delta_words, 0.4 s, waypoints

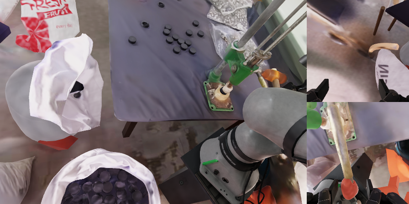R 605 503 365, -27 96 -7, 96 26 -13, 56. L -583 295 -97, -27 89 38, 82 0 58, 89. Camera 690, 25 82 51, 96 -29 0

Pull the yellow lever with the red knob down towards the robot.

R right 11 up 43 near 2 ccw 1 tipleft 1 close 1
